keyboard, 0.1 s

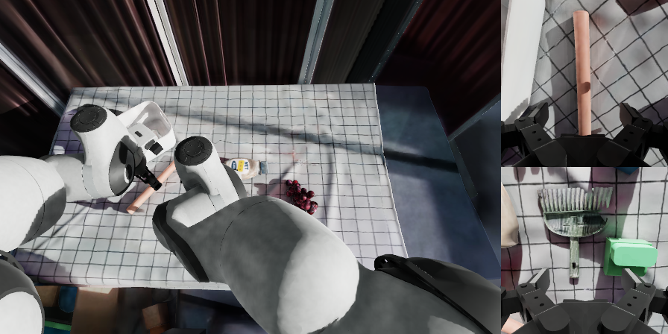R -126 780 227, -5 100 -2, -5 -2 -100, 85. L -322 781 311, -1 100 2, 77 2 -64, 85. Camera 869, -1 91 40, 100 1 0

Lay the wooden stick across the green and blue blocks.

-
